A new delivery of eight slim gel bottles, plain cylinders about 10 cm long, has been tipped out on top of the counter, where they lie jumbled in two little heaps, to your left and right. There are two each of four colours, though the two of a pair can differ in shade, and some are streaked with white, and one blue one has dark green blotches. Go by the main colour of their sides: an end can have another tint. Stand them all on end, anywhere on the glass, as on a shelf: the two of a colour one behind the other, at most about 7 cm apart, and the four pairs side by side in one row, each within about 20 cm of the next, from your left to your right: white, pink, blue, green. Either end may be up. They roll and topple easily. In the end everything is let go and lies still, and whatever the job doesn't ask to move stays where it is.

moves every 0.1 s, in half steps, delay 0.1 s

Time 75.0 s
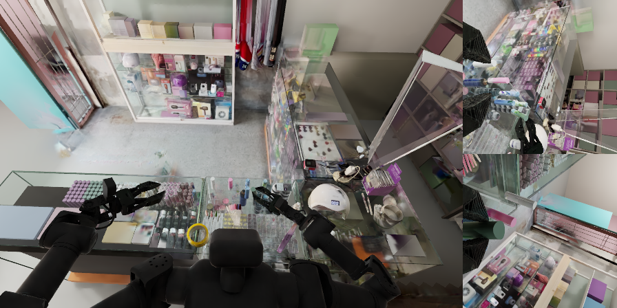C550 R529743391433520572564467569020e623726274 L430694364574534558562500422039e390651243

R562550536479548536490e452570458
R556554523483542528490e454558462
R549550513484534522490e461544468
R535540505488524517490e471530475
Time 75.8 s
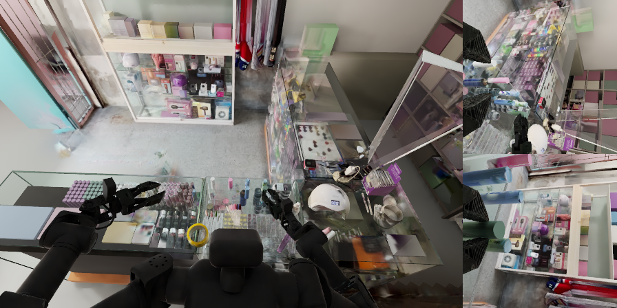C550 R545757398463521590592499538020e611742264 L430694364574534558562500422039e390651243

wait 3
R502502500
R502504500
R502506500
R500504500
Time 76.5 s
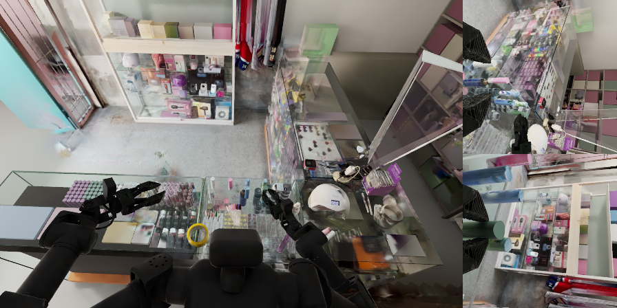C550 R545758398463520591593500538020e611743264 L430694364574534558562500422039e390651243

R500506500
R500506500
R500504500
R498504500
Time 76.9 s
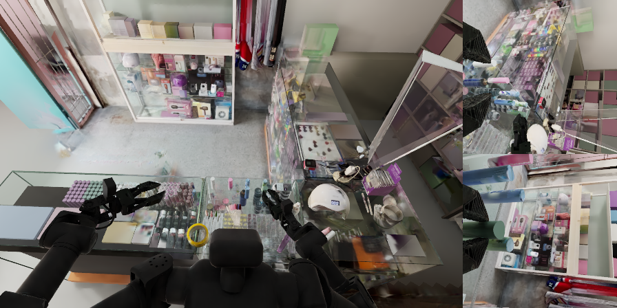C550 R545759399463520591593500538020e610743263 L430694364574534558562500422039e390651243

R498504500
R500504500
hold
R500504500
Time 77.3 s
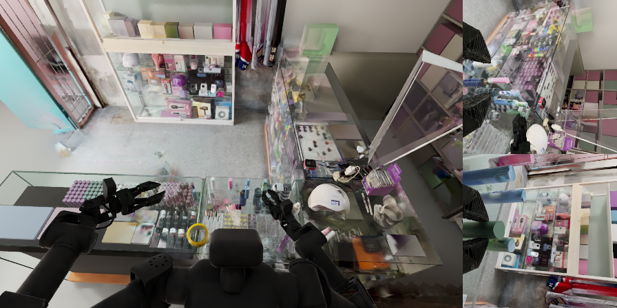C550 R545759398463520591593500538020e610743263 L430694364574534558562500422039e390651243

R500506500
R500506500
R500504500
R500504500
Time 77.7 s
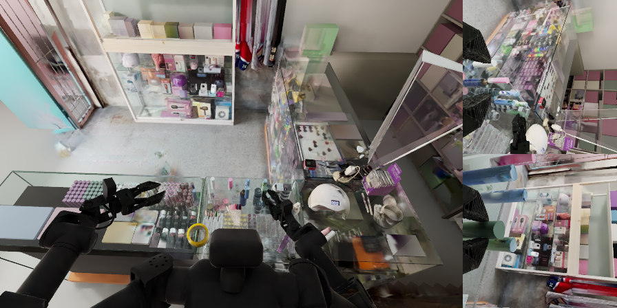C550 R545760399463520591593500538020e610743263 L430694364574534558562500422039e390651243

R500506500
R498506500
R498504500
R500504500
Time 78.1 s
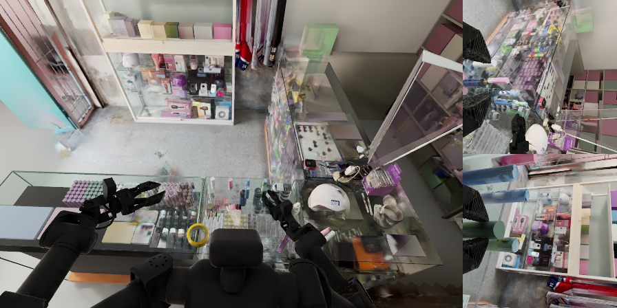C550 R545761398463520591593500538020e610743263 L430694364574534558562500422039e390651243

hold
R500506500
R500504500
R500504500
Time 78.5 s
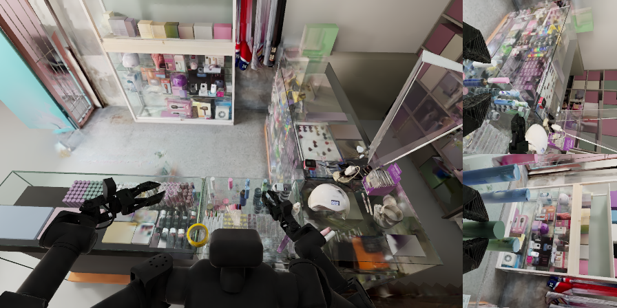C550 R545761399463520591593500538020e610744263 L430694364574534558562500422039e390651243

R500504500
R500506500
R500506500
R500508498
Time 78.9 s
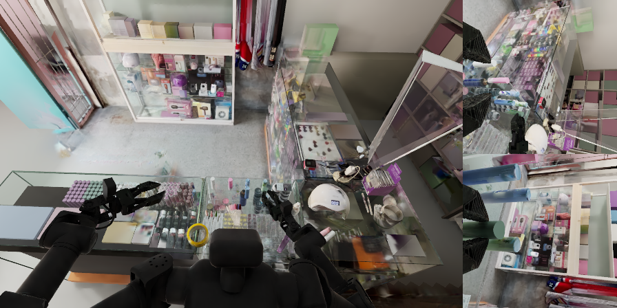C550 R545762399463520591593500538020e609744263 L430694364574534558562500422039e390651243

R500510498
R500512498
R500512498
R500500500500500500490
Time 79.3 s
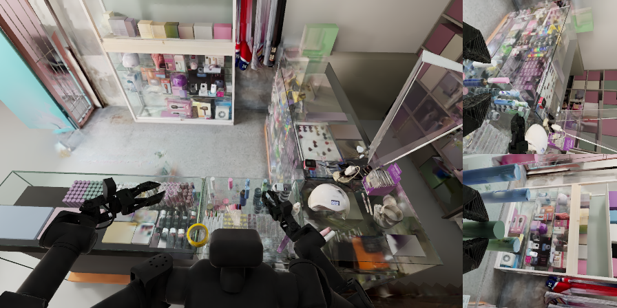C550 R545762399463519591593499538020e609744263 L430694364574534558562500422039e390651243

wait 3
R500502500500500500520
R500502500500500500520
R500502500500500500518
R500502500500500500508
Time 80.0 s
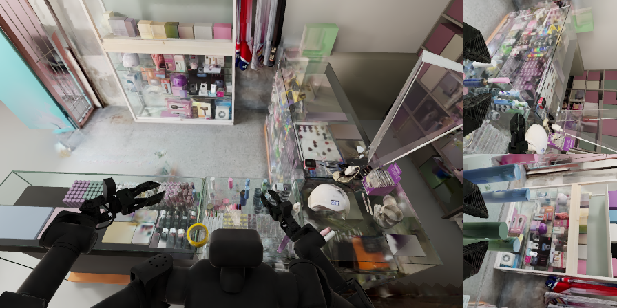C550 R545762399463519591593499538034e609744263 L430694364574534558562500422039e390651243

hold
hold
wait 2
R510458477
R518418456
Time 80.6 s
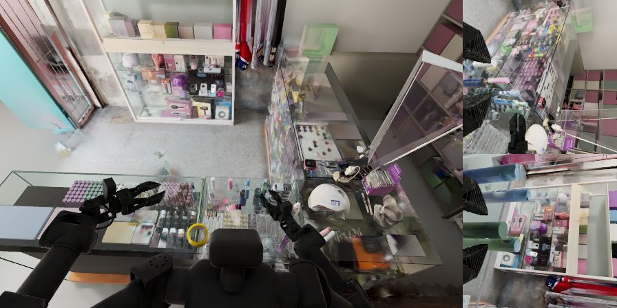C550 R545761398463519591593500538038e610743262 L430694364574534558562500422039e390651243

R513408469
R505424487
R502452500
R500478502
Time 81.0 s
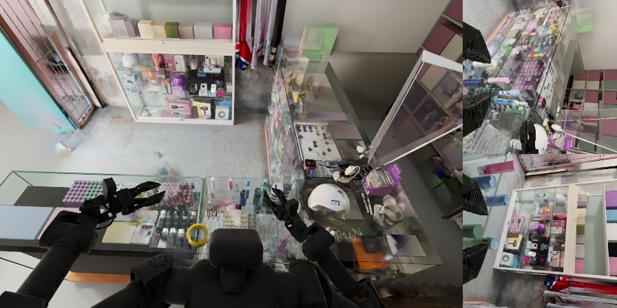C550 R547746393463519591593500538038e615737260 L430694364574534558562500422039e390651243

hold
hold
R492492501502496498500e505496506
R470480499507486493500e510490519
R437468496513474487500e517482535
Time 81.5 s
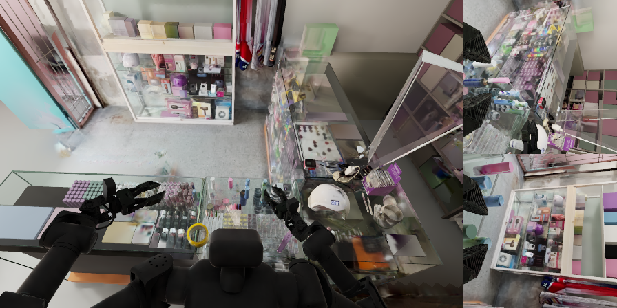C550 R546743393461518590592498540038e616735262 L430694364574534558562500422039e390651243

R412460488520464480500e525472550
R397454476525452471500e532460559
R392468458525444464500e536444565
R404486445526440453500e538428567
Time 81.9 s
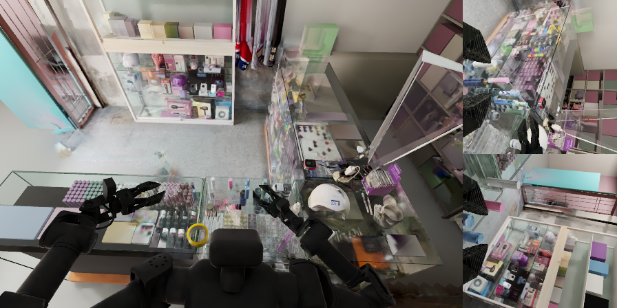C550 R527737388438515577574477564038e621729271 L430694364574534558562500422039e390651243

R427514431525438443500e538414559
R465542425524440435500e534402545
R511570425519442428500e531392529
R566590432513450420500e525384510
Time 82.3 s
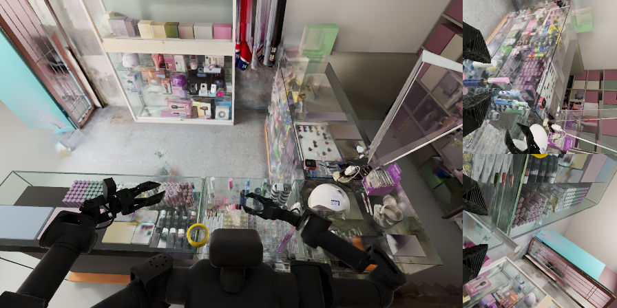C550 R514743372419536546521444580038e628712281 L430694364574534558562500422039e390651243

R623592442508460415500e519384486
R670584452504470413500e513390463
R705568459500480416500e505402445
R725546461496490420500e497416430
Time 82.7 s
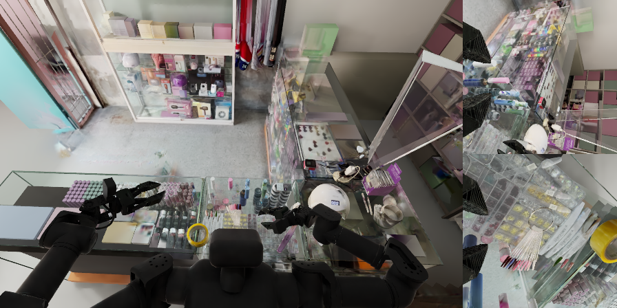C550 R540764357444579525461448576038e631691277 L430694364574534558562500422039e390651243

R731524454493500426500e492432418
R720504449492506434500e488450415
R700490445491510445500e484468417
R667484442492514455500e483482423
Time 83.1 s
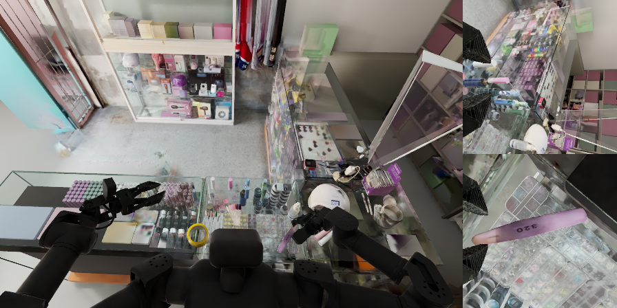C550 R586769345491598517440481578038e630678263 L430694364574534558562500422039e390651243

R632482447493514465500e484490435
R590484457494510476500e488496453
R552490475497506486500e491500471
R521494492500504496500e497500486
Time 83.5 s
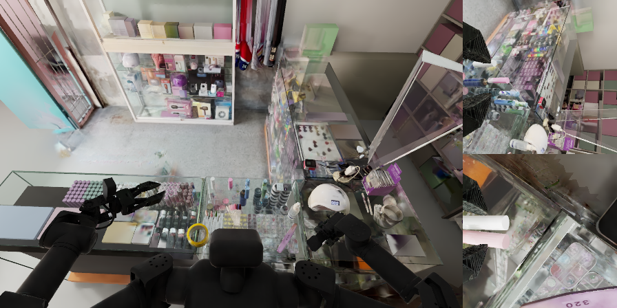C550 R611767335515598511444499583038e627676252 L430694364574534558562500422039e390651243

R504496500
hold
hold
hold
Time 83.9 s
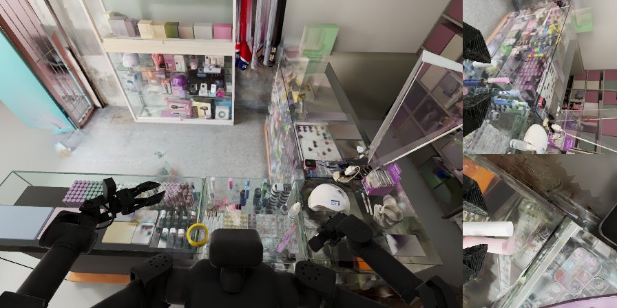C550 R612767335516598511445500583038e627676250 L430694364574534558562500422039e390651243

R493506495
R485514489
R478520484
R483516486
R485514485
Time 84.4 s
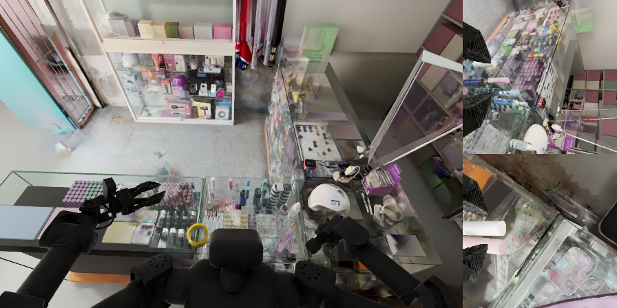C550 R610768333516598511445499584038e627676250 L430694364574534558562500422039e390651243

R483516486
R478520484500500498500
R483516486
R489520493
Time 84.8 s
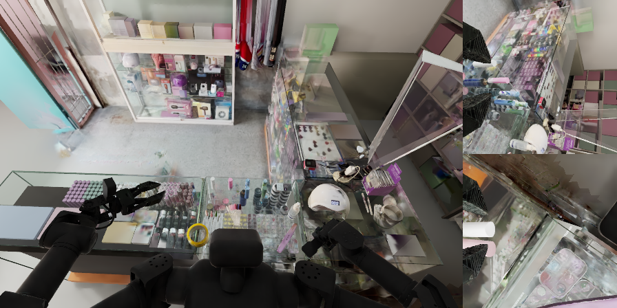C550 R607772331517598512445500584038e627676250 L430694364574534558562500422039e390651243

R500526500
R500526500
R500522500
R500522502
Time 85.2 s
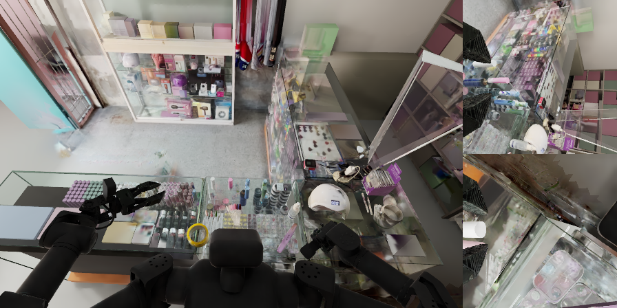C550 R606775330517598512445500584038e627676251 L430694364574534558562500422039e390651243

R500516500
R500510498
R506506503
R511504509
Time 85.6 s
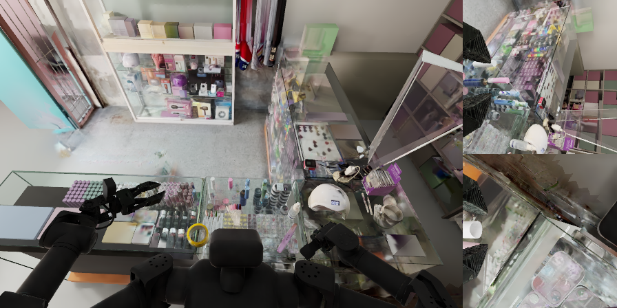C550 R607778331517598511445500584038e628677253 L430694364574534558562500422039e390651243

R513502511
R513500511
R513500513
R513500513
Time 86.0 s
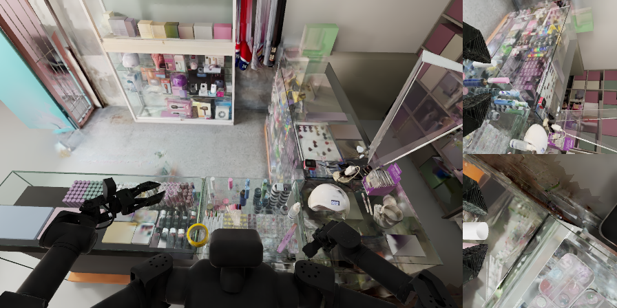C550 R610779332517598511445500584038e628678253 L430694364574534558562500422039e390651243

R513500513
R513498513
R507498509500500500461
R501500506502500500461
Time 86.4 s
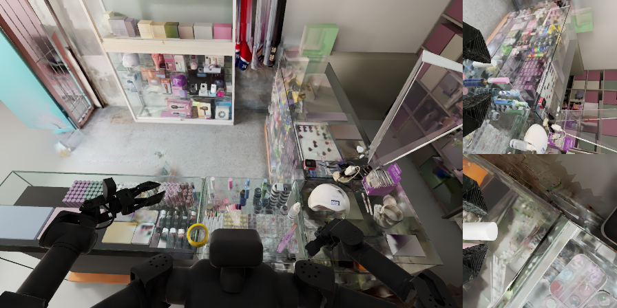C550 R613779334517598511445500584034e628678254 L430694364574534558562500422039e390651243

R498500502500500502471
R498500500500500500481
R500500500500500500481
R498502500500498500481
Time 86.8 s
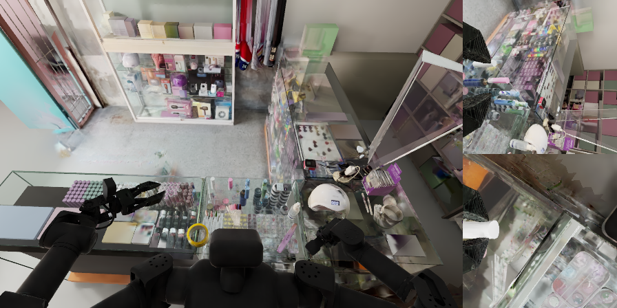C550 R613778335517598512445500584020e628678254 L430694364574534558562500422039e390651243

R498474500
R500444500
R473436511497510508490
R441444518492520517490
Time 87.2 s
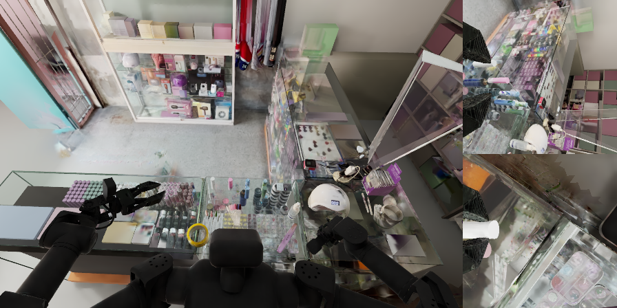C550 R612772334515598509447501585020e628677253 L430694364574534558562500422039e390651243

R422450525492520523490
R418450526492520523490
R422450523492520523490
R420450524494518525490
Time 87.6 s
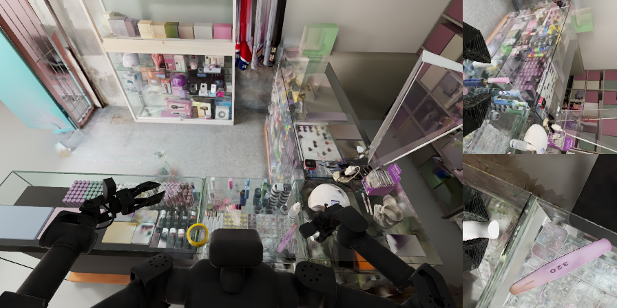C550 R597762336500600499463501593020e630681260 L430694364574534558562500422039e390651243

R422450523496518524490
R422448521496520524490
R421448519496520524490
R422450521498518524490
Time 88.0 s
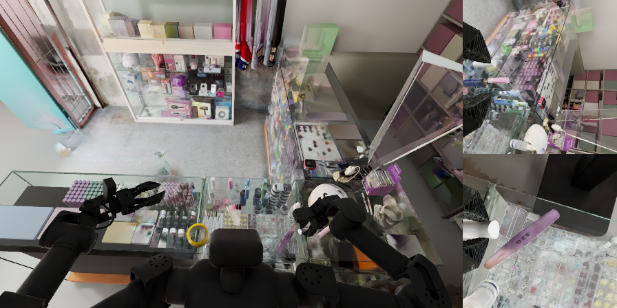C550 R581752339481598495479501598020e631684267 L430694364574534558562500422039e390651243

R453470514501510512490
R487488507
R496496502
hold
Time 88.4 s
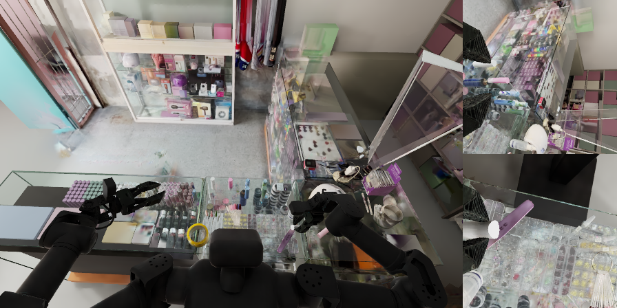C550 R573748341473596496485500599020e632685271 L430694364574534558562500422039e390651243

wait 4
R495502507502498502490e500500504
R480508520505496506490e500506518
R458516540507496509490e500512538
R431522559511494515490e497522558
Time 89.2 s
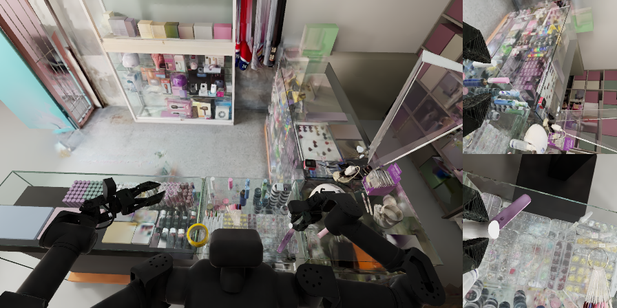C550 R571748344472596498484498599020e632686273 L430694364574534558562500422039e390651243

R406526569514494523490e495532573
R383528575515494529490e488546582
R360532575513496535490e478564590
R338534572510498541490e468580591
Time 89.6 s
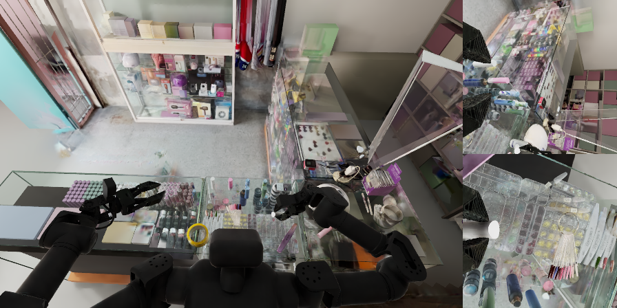C550 R549752361455589510482480596020e630694288 L430694364574534558562500422039e390651243

R326526569510504545490e458592588
R317514565509510549490e445604578
R321506557505514554490e434614563
R330500554501520556490e424618545
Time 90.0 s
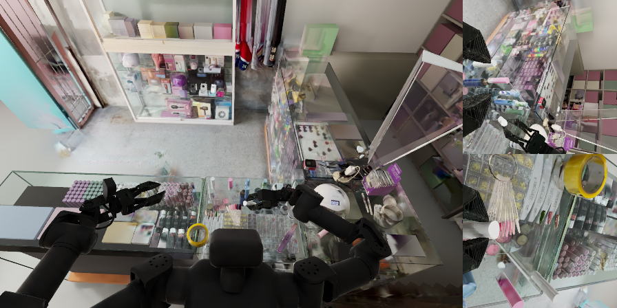C550 R514755378429567522497467594020e620712305 L430694364574534558562500422039e390651243

R348498551495526555490e416618528
R368496547489530551490e411616512
R390498545487534549490e407608499
R412502543484536544490e410594484
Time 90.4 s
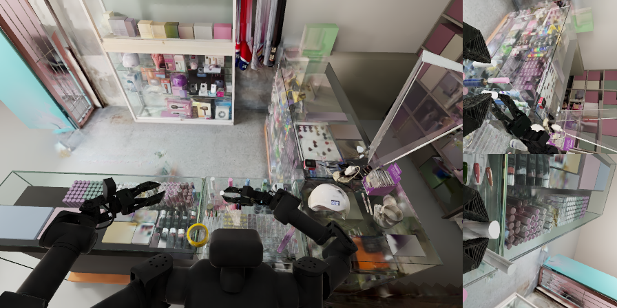C550 R485753391416538538529473592020e604735310 L430694364574534558562500422039e390651243

R433512534479532538490e416580478
R450512529481530532490e423566475
R468518525482526524490e437552474
R477516514486518517490e452536478
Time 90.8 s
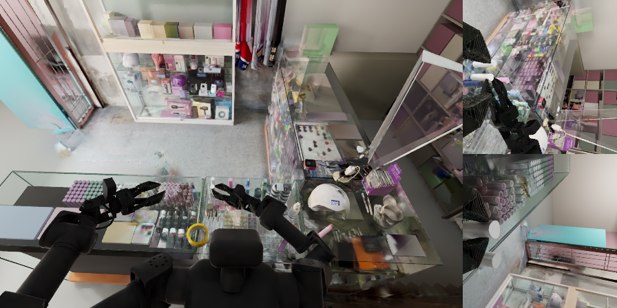C550 R473753399420522555555493583020e589750307 L430694364574534558562500422039e390651243

R489512509491512511490e472520485
R494506503496504504490e489508493
hold
hold
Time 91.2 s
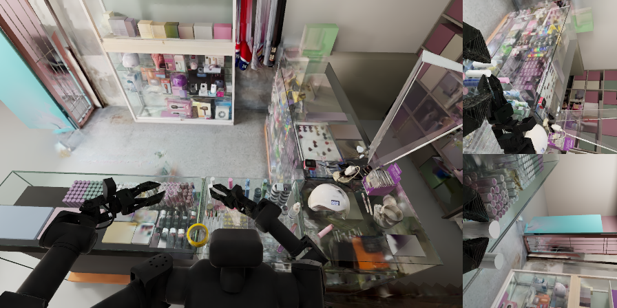C550 R471755401422520559561501579020e583754305 L430694364574534558562500422039e390651243

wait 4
R500504500
R500506500
R500506498
R500504496
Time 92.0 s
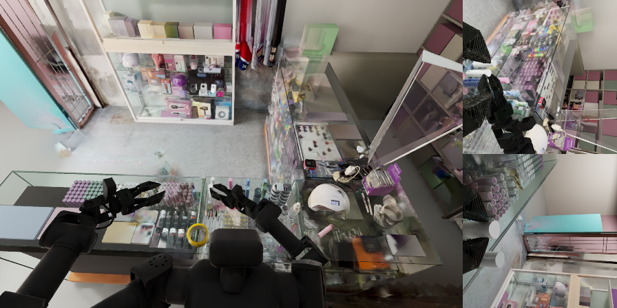C550 R471756402422520560561501579020e583754304 L430694364574534558562500422039e390651243

R498506498
R498506498
R500508498
R498504496
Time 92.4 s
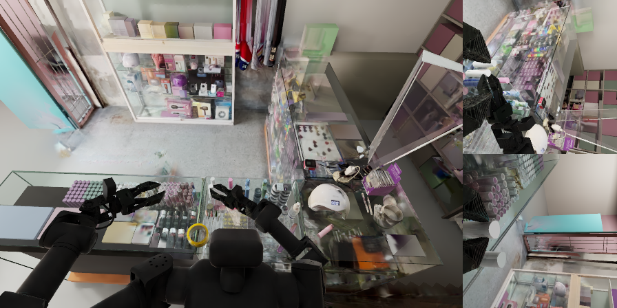C550 R471756402422520560561501579020e583754304 L430694364574534558562500422039e390651243

R500506498
R500508498
R500510498
R500508496
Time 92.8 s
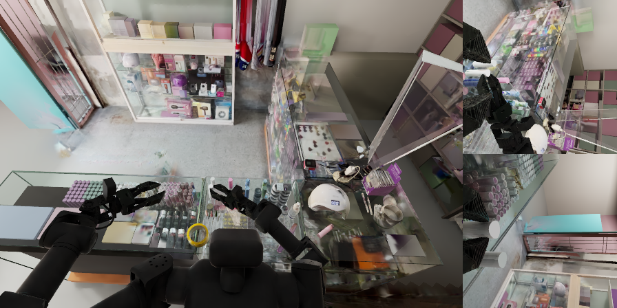C550 R471757401422520560561501579020e583754304 L430694364574534558562500422039e390651243

R500506498
R500506498
R500508498
R500508498
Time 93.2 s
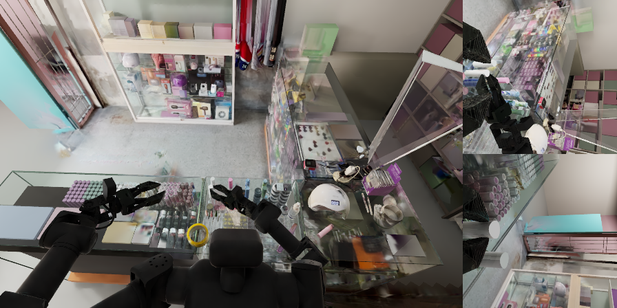C550 R471757401422520560561501579020e583754304 L430694364574534558562500422039e390651243

R500508498
R500508498
R500508498
R500506498
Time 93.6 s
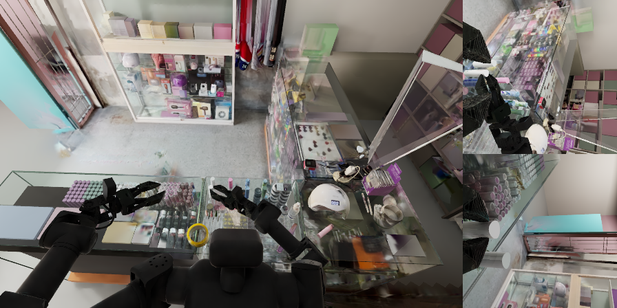C550 R471758401422520560561501579020e583755303 L430694364574534558562500422039e390651243

R500506498
R500508498
R500510498
R500510498
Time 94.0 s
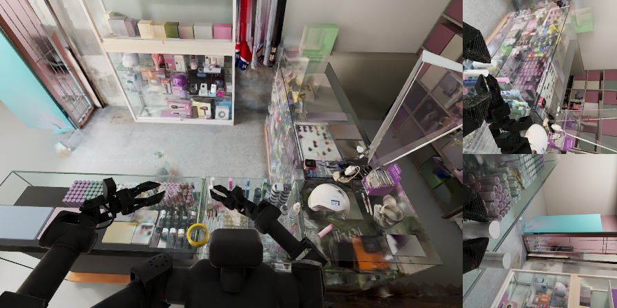C550 R471758401422519560561501579020e583755303 L430694364574534558562500422039e390651243

R500512498
R500500500500500500490
hold
hold
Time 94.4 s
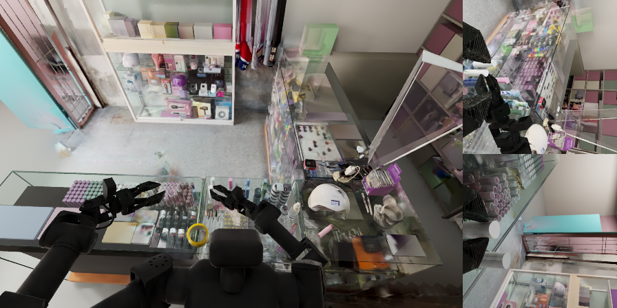C550 R471758402422519560561501579020e583755303 L430694364574534558562500422039e390651243

hold
R500502500500500500521
R500502500500500500521
R500500500500500500518
R500500500500500500508
hold
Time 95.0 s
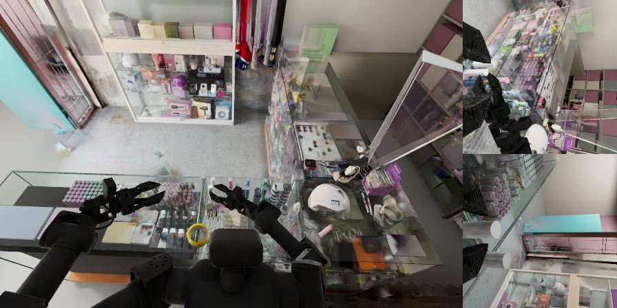C550 R471759402422519560561501579037e583755303 L430694364574534558562500422039e390651243

hold
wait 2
R519460486
R537418470
R570408475504484500500
